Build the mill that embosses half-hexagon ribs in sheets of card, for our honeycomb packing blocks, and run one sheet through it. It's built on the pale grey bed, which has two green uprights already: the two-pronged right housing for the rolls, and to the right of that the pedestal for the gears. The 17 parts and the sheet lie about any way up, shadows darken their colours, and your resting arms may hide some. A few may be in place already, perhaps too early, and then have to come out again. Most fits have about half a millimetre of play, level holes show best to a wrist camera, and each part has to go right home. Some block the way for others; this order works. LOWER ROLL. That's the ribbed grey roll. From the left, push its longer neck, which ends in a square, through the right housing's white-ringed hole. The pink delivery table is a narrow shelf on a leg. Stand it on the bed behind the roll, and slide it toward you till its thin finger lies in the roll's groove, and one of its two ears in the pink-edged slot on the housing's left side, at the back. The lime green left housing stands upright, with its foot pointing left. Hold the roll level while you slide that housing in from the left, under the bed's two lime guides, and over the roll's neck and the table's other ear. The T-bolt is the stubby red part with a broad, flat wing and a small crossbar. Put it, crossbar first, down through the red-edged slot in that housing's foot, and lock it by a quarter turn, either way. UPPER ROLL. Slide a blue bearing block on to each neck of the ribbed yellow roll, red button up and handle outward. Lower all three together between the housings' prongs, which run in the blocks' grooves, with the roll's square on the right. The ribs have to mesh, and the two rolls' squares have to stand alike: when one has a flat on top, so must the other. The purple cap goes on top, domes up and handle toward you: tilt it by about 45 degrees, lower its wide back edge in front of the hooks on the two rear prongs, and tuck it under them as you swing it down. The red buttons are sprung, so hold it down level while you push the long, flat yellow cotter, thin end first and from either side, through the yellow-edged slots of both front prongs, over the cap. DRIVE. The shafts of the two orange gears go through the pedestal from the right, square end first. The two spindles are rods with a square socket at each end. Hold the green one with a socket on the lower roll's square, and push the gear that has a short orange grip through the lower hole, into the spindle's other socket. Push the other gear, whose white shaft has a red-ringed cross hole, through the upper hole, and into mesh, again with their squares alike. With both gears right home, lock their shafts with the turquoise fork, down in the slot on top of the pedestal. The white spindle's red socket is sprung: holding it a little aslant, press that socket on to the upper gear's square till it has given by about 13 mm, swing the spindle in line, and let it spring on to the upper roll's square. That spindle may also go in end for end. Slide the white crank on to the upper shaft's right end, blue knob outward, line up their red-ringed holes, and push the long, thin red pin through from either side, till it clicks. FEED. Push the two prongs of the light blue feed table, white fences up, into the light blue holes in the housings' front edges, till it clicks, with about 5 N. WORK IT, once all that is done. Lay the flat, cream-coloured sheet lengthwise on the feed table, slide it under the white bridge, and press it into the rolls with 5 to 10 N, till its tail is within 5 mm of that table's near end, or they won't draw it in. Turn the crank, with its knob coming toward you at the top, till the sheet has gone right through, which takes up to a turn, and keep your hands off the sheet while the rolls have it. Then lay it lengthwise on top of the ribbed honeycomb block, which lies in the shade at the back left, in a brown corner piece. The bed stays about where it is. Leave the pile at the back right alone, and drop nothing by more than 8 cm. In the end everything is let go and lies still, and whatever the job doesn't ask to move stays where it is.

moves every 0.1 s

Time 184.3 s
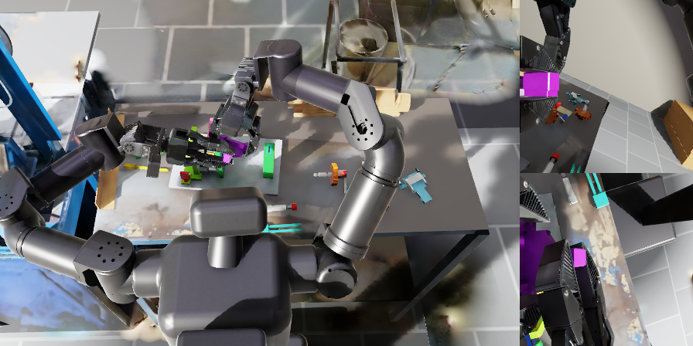C559 R480758425480596483405485529081e558683387 L482751417596526494474588459026e359742369

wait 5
R502491502
R504482503
R505470507
R506464508
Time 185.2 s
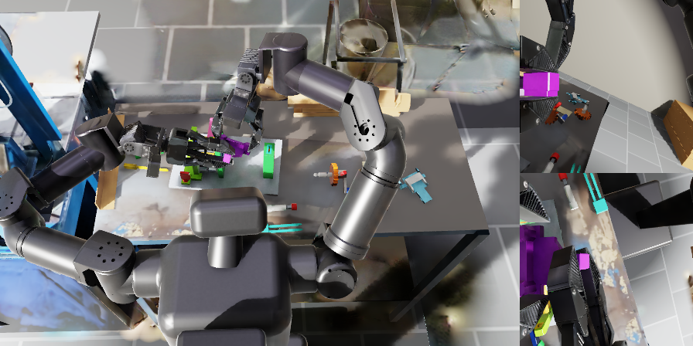C559 R483751426480596482405486529081e559682386 L482751417597526494474588459026e359742369

R506462509
R514468510504505501500 L495499504498499500490
R522473512506509501500 L490499509495497499490
R524477511506510501500 L488499511495496499490
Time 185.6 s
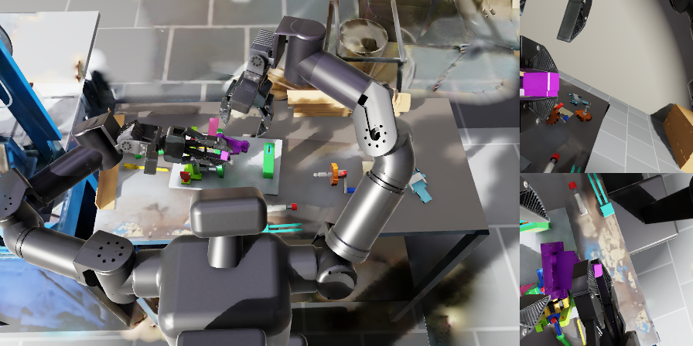C559 R489739430478597488408484535081e564680381 L480750419597524495476586456026e359742368

R528488510506511502500 L482499514492495499490
R533498510506512503500 L477498519490493498490
R534502509505511503500 L475499521490492498490
R533505508506510504493 L476501521489492498490
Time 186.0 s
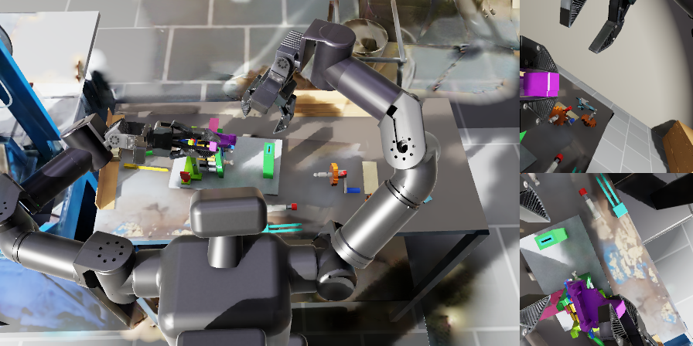C559 R502739434473596499415477547081e575680373 L472748426598521501483580443026e357741364

R533508508506510506493e539515479 L476502522489492498490
R533508508506510507494e539519480 L476503521489493498490
R531511506506508509491 L481507519492495498490
R531513504506506509493 L486513517494496499490
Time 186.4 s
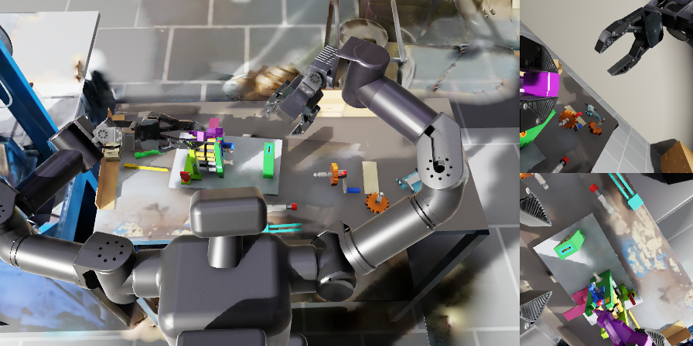C559 R515744437464593512424464555072e590688365 L464750434598519507491573432026e356741362

R530514503505505510495 L489515514495497499490
R526518501506504511492 L495512509497498500490
R524522498507503511493 L499511505
R522523495506502511494 L501510503
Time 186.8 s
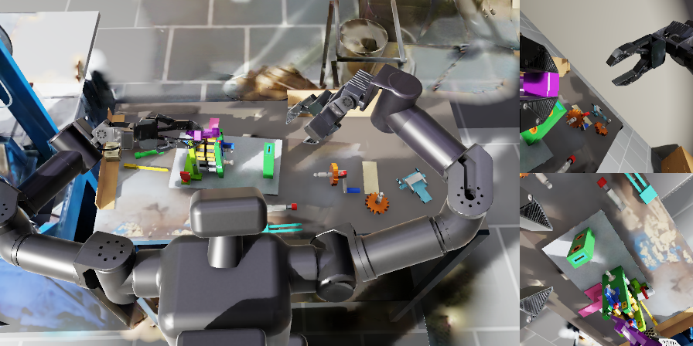C559 R526752438453585522433449554064e604705356 L461754438598519508492571430026e356742363

R517525493506502512491 L501507503
R513528491507502512493 L501503501
R510527489507501512495
R500525486507500512492
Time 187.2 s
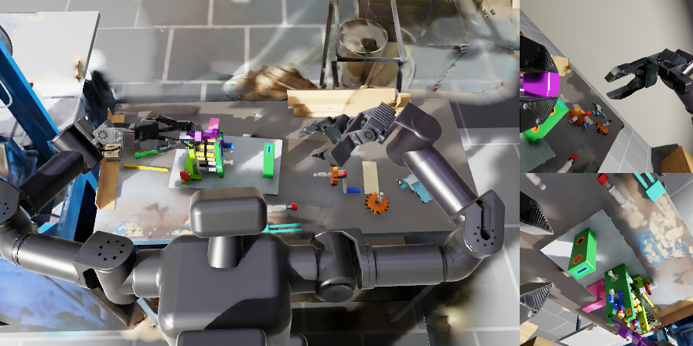C559 R532764434441575531443435550056e612732345 L461755438598520508492570429026e357743363

R491526484508501513493
R487524484507500512494
R479517484506500512493e488551474
R471511486507501511494
